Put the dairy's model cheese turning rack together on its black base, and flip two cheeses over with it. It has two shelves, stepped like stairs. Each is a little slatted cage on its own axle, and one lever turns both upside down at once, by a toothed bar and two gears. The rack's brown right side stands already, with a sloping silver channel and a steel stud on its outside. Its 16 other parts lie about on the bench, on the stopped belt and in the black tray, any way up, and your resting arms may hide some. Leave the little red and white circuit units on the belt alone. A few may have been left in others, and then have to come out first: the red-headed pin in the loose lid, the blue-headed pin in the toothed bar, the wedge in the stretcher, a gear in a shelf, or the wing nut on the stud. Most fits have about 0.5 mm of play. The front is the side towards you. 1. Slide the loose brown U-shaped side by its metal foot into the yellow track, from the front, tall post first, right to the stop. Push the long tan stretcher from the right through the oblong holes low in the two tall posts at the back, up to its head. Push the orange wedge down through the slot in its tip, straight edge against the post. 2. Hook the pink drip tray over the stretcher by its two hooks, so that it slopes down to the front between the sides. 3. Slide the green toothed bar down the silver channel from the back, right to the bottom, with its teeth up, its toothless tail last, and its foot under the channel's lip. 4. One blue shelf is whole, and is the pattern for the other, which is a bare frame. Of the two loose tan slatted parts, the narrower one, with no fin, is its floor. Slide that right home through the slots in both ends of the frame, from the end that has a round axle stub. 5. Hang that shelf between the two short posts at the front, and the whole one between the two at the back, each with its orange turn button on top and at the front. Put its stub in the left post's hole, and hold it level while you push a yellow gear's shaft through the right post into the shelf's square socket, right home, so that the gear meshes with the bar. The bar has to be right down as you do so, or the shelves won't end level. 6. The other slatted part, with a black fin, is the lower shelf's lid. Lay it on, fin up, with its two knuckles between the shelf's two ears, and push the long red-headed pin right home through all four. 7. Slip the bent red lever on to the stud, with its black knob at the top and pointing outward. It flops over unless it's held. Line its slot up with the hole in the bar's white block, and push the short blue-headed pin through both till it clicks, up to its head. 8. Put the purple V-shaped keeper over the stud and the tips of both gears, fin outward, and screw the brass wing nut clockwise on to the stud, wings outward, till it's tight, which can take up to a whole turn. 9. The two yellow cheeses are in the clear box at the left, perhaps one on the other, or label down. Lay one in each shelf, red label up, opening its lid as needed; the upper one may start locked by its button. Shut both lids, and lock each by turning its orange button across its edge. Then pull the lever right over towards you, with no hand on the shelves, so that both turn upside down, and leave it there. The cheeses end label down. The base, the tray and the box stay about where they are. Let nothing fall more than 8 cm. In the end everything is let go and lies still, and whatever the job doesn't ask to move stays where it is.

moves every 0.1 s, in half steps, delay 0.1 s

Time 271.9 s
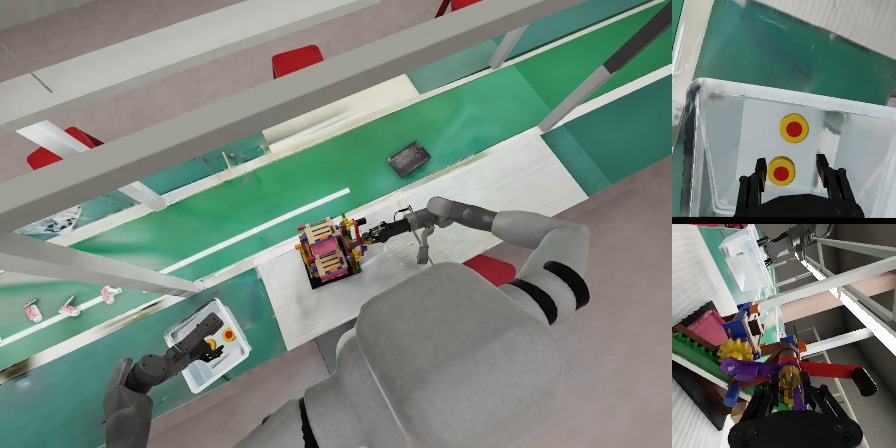C573 R521719303405500468491404528022e635669290 L412735231517596521576501435057e428615166

R501504498480498491490
R501504498480498491490
R501504498480500491490
R501504498480500491490
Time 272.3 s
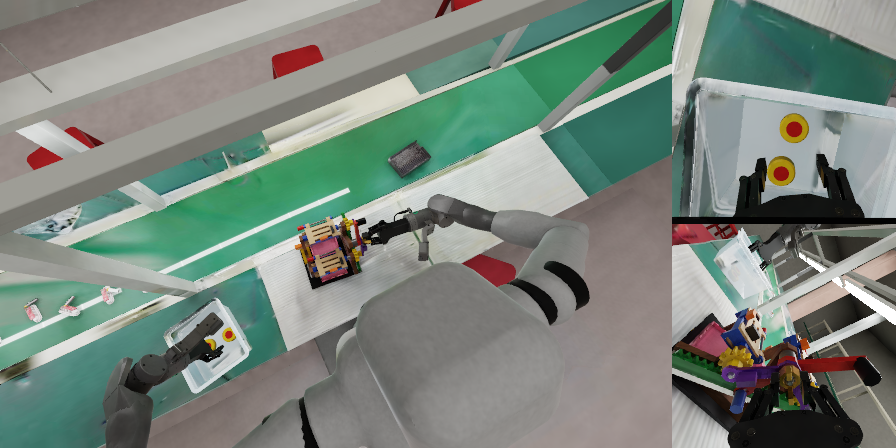C573 R521719302405499468486411543022e634669291 L412735231517596521576501435057e428615166

R501504498480498491490e498484520
R501504498480498490490e497484524
R501504498480498490490
R501504498480498491490
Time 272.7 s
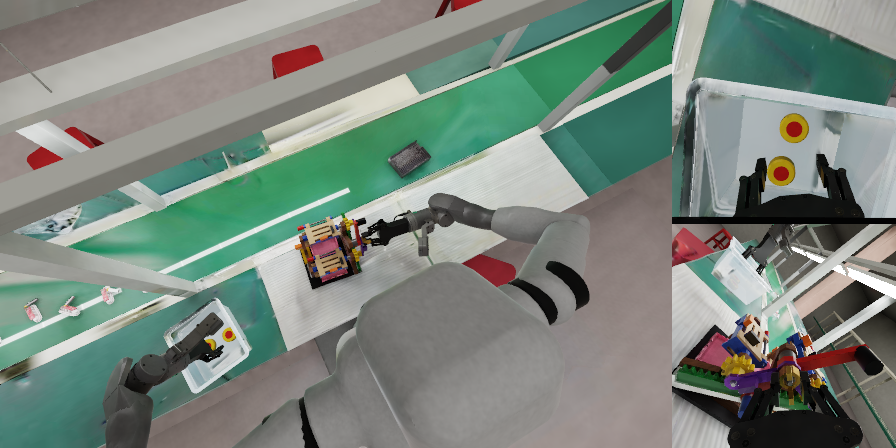C573 R521719302405500467481420557022e634667294 L412735231517596521576501435057e428615166

R500500500500500500490
R500500500500500500490
R500500500494500498490
hold
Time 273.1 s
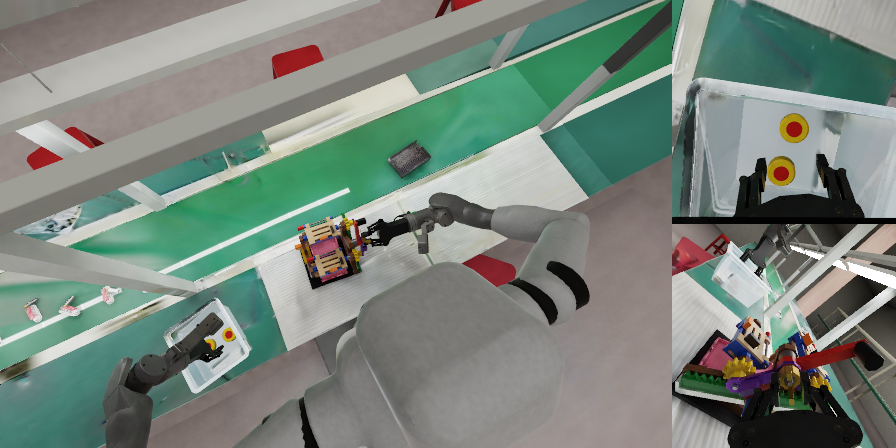C573 R521719302405500467479424561022e634666295 L412735231517596521576501435057e428615166

hold
hold
R500500500500500500514
R500500500500500500514
R500500500500500500512
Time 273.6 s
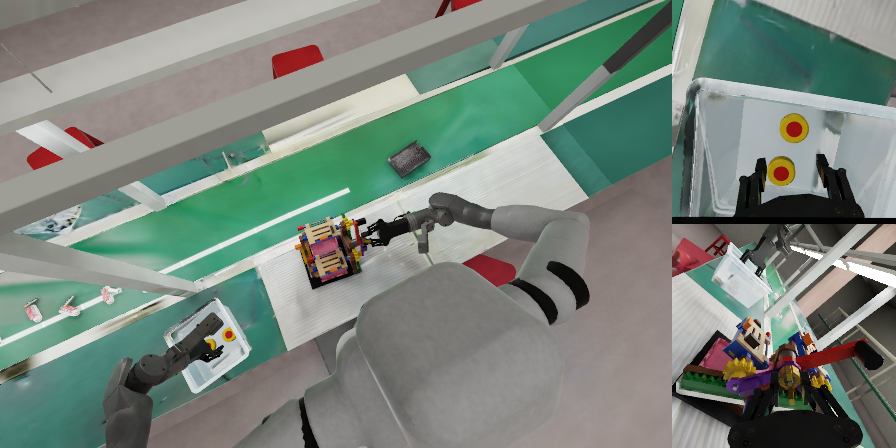C573 R521719302406500467479424562027e633666295 L412735231517596521576501435057e428615166

hold
hold
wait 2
R520500509
R541500515
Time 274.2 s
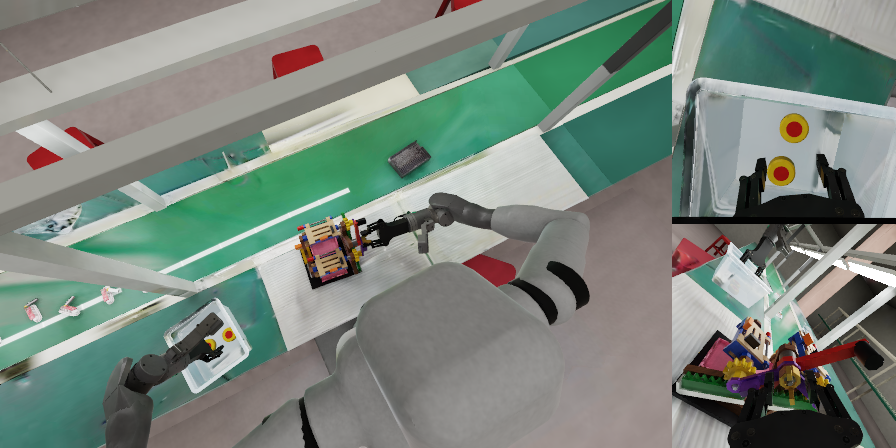C573 R522719302406499467479424562035e634665295 L412735231517596521576501435057e428615166

R554500528504500495484
R558500529505498491484
R526488538515488478490
R493478544526480464500
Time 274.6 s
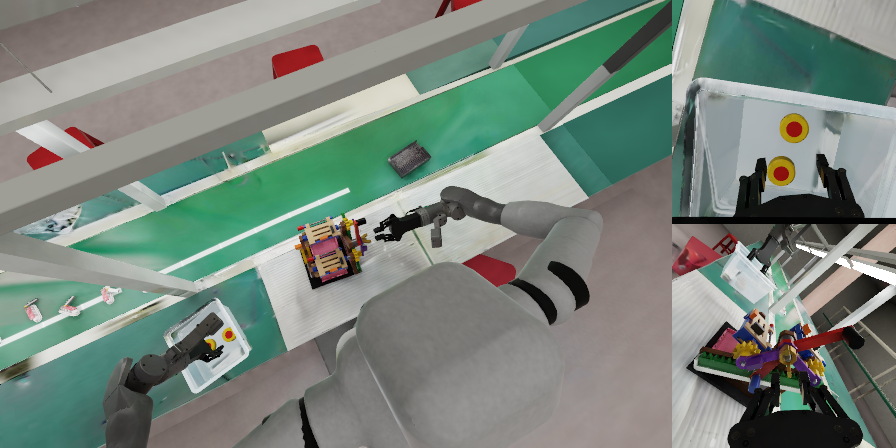C573 R531719307407506464472424559021e636660296 L412735231517596521576501435057e428615166

R464462549533476460500
R454462546535472456500
R444458539534468458500
R439458535535468461500
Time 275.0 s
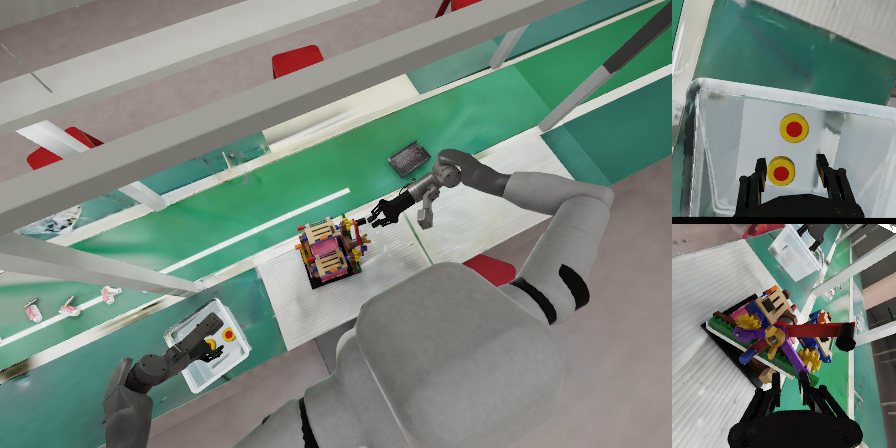C573 R526715315423543453439429535020e633650307 L412735231517596521576501435057e428615166

R435460521535468461500
R435460513536468459500
R435466499538468460500
R435472492538470460500
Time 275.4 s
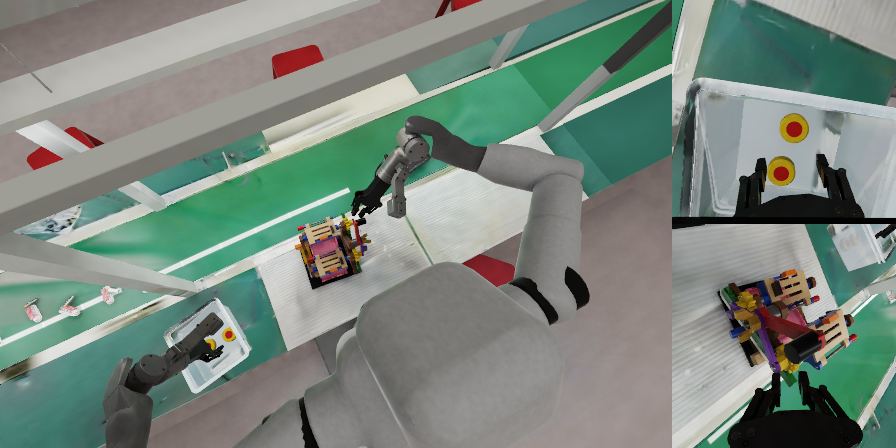C573 R515710319454576453414449501020e616645319 L412735231517596521576501435057e428615166

R440484479538472460500
R441492473540474460500
R452500466537480463500e371438518
R461506465531486468500e379416506
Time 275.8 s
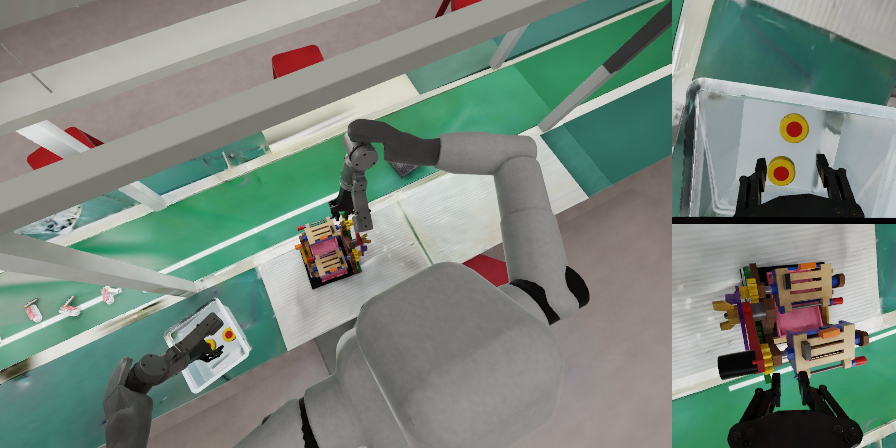C573 R503708314488595471406480474020e591638327 L412735231517596521576501435057e428615166

R479508479526492477500
R486506485519494485500
R495504490509498492500e466472494
Re486482498
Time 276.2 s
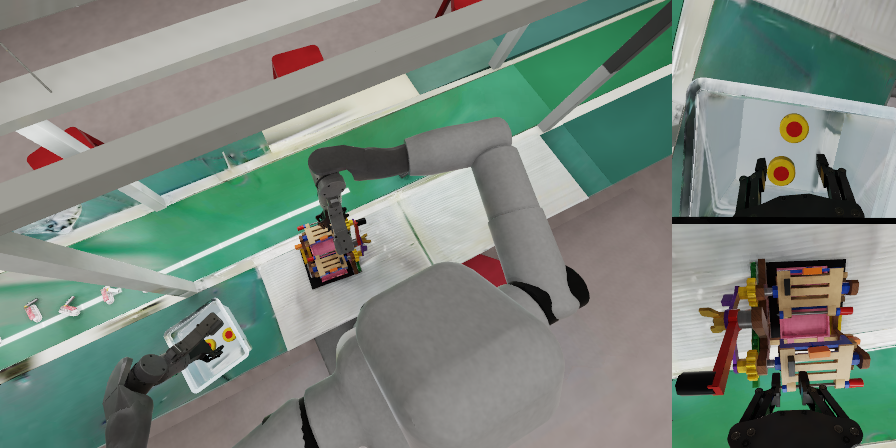C573 R499709309504599486406499466020e574627327 L412735231517596521576501435057e428615166

R500500506
hold
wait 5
R499508497
R498518493
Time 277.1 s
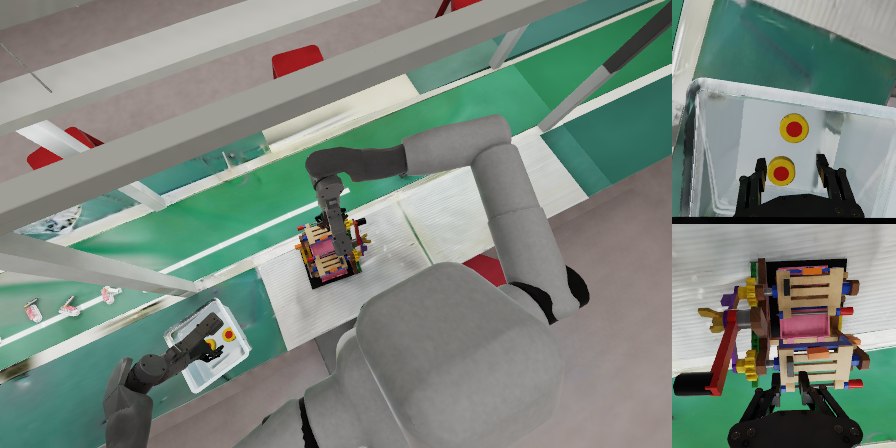C573 R499709309504599487406500467020e572625326 L412735231517596521576501435057e428615166

R500528492e487486496
R501532490e485478495
R504518501
R502510501
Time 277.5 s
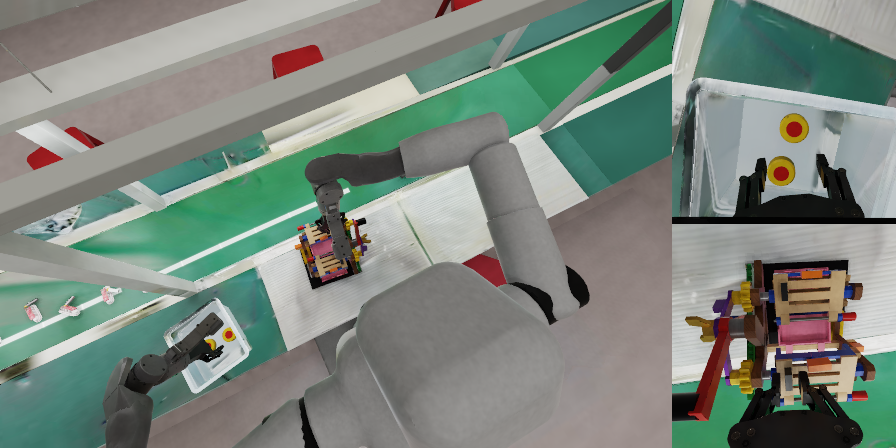C573 R499714308504599487406500467020e570623326 L412735231517596521576501435057e428615166

R498504499500500500495e490482497
R499502497500500500495e492480498
R501498503502498501495
R500498500500498500495
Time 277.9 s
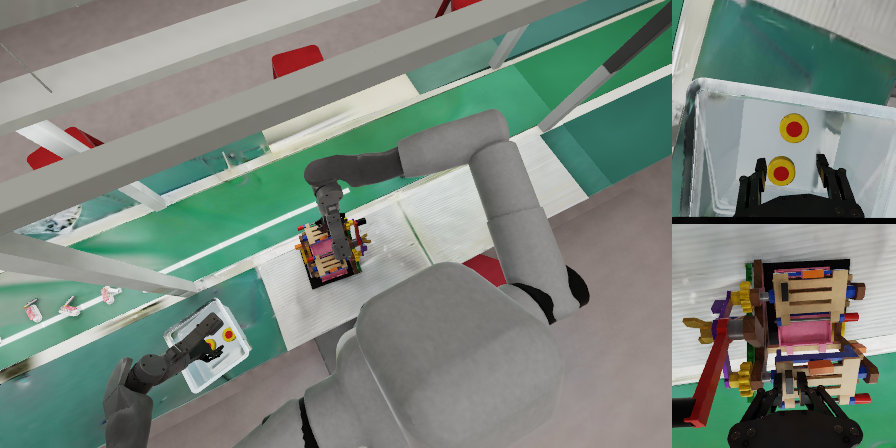C573 R499715308504599487405500467016e569621326 L412735231517596521576501435057e428615166

R503500499500498500495
R503500499500498500495
R501500498498498499495
R500498500500500500495
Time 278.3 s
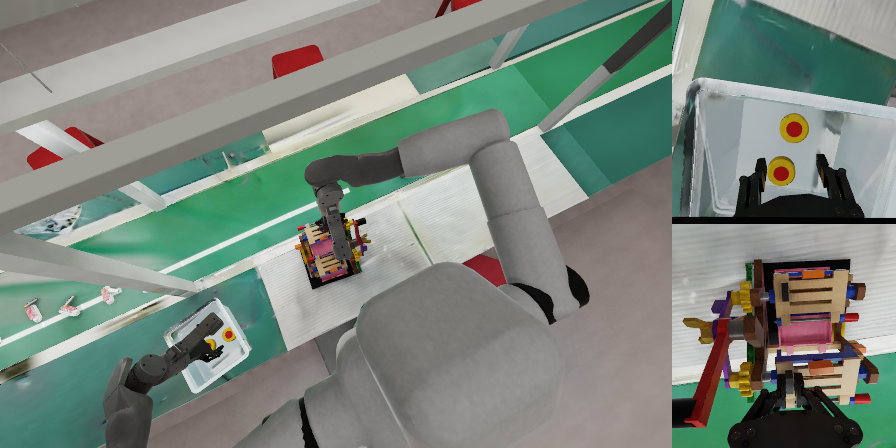C573 R499715308504599487406500467009e569621326 L412735231517596521576501435057e428615166

R500498500500500500495
R501500498500498500495
R501500498500498500495
R500498500500500500508
hold
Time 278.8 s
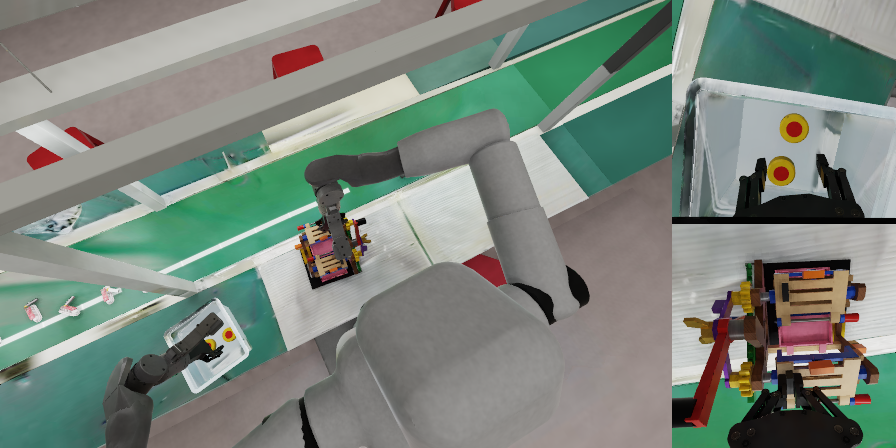C573 R499715308504599487406500467008e569621326 L412735231517596521576501435057e428615166

hold
hold
R499488504
R495478509502498501500
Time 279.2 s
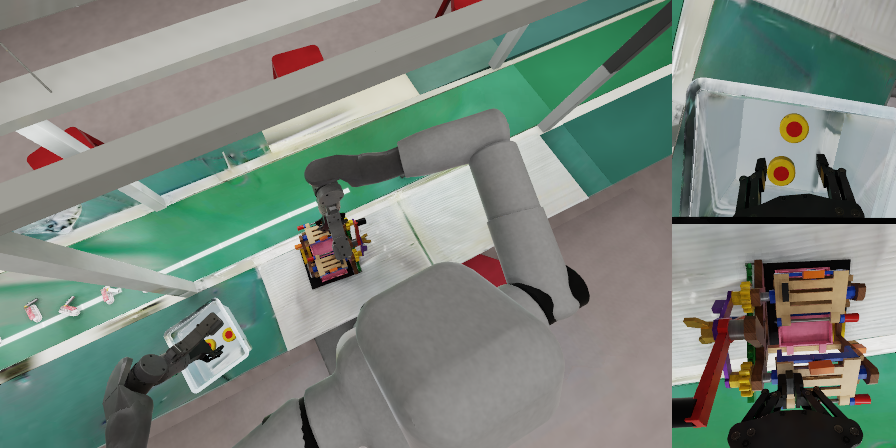C573 R499715308504599487406500467008e569620325 L412735231517596521576501435057e428615166

R493474517e490458493
R491474522e487450489
R488476530506498502500
R489480528506500502500
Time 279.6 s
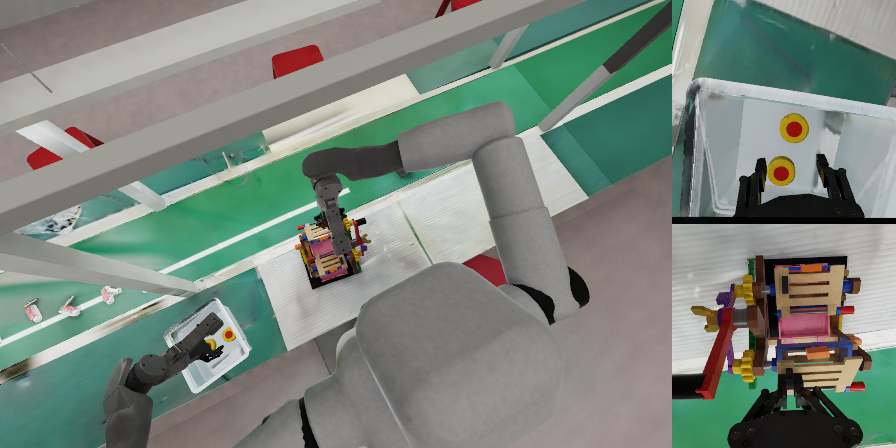C573 R498711311504599487406500466008e568615324 L412735231517596521576501435057e428615166

R489486528
R488488530504498501500e485470489
R488492530e481466488
R487494536506500502500
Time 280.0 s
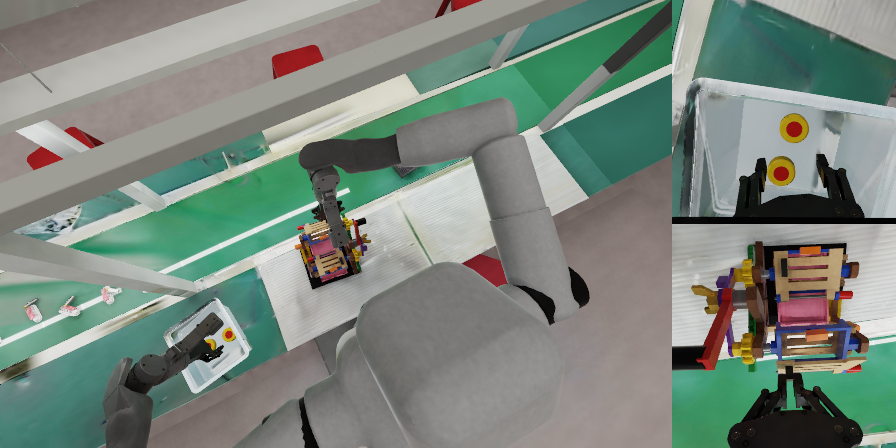C573 R496708315504599489406500466008e566611323 L412735231517596521576501435057e428615166

R491498520
R493502515
R493504517502498501500e488488492
R493504517e486486491
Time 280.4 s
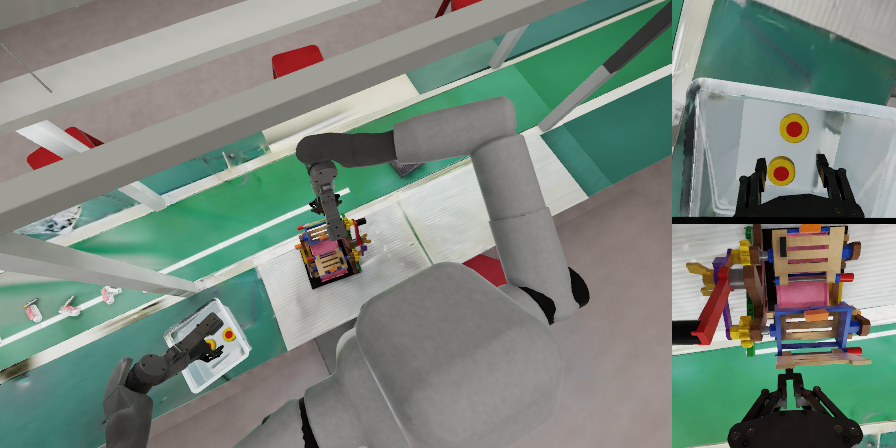C573 R494708320503600491406500466008e565609322 L412735231517596521576501435057e428615166

R496502511
R498504508502500501500
R498506508
R497506510
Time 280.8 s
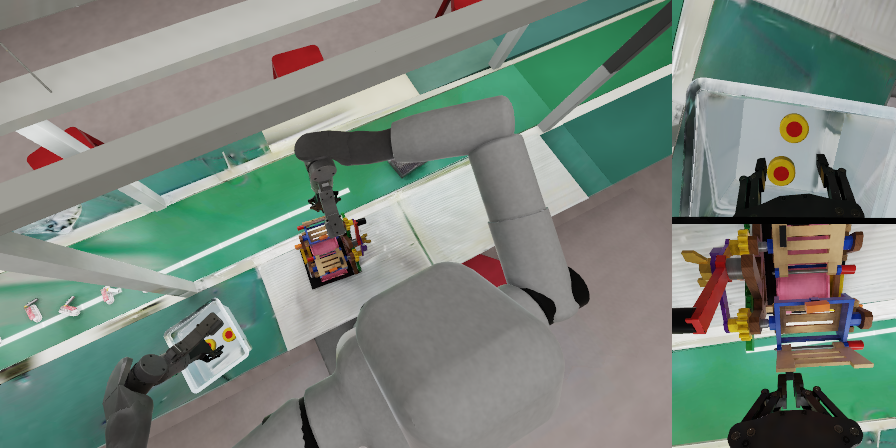C573 R493708322502600492406500466008e563608321 L412735231517596521576501435057e428615166

R495508509
R495508509
R498506506e491494495
R500506500e493492496
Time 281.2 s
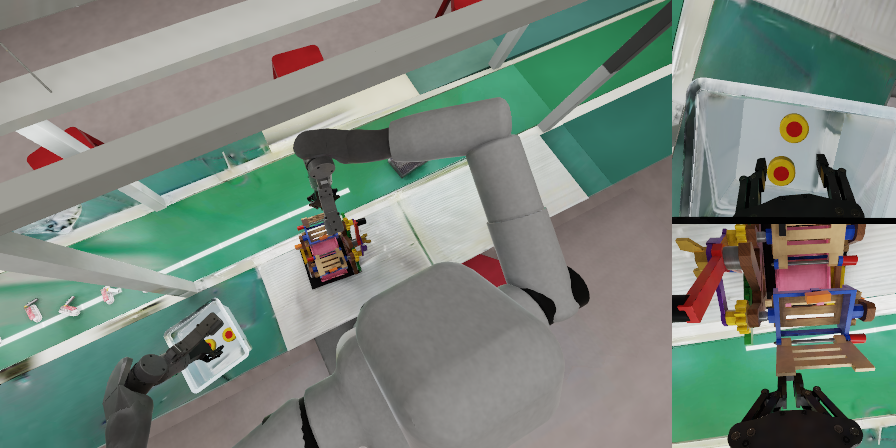C573 R493709324502600493406500467008e562608321 L412735231517596521576501435057e428615166

R501504498
R501502496
R501502496
R501504496
R501504496
R501502496
R501502496
R501504496
R501504496
R501502496
R501502496
R501504496
R501504496
R501502496
R501502496
R501504496
R501504496
R501502496
R501502496
R501504496
R501504496
R501502496
R501502496
R501504496
R501504496500498500514
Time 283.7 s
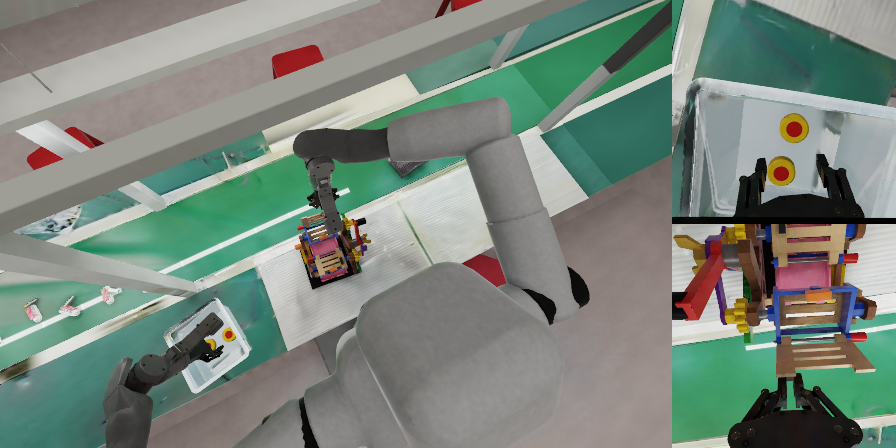C573 R493709325502600493406500467008e561608321 L412735231517596521576501435057e428615166

R501502496500498500506
hold
hold
hold
